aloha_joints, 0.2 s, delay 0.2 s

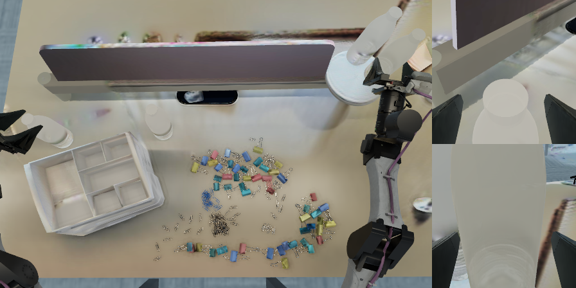R joints -15 153 134 33 -5 2, 728 -490 250, 95 -17 25, -17 -99 -1, 76. L joints 34 140 115 24 74 1, 583 501 203, 76 -64 -1, -64 -76 0, 66. Camera 316 -3 1002, 24 -1 -97, 0 -100 1
[0.585, 2.440, 2.005, 0.412, 1.285, 0.022, 0.76, -0.267, 2.666, 2.345, 0.571, -0.088, 0.031, 0.88]

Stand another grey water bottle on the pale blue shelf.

[0.585, 2.440, 2.005, 0.412, 1.285, 0.022, 0.76, -0.260, 2.766, 2.481, 0.501, -0.076, 0.021, 0.88]
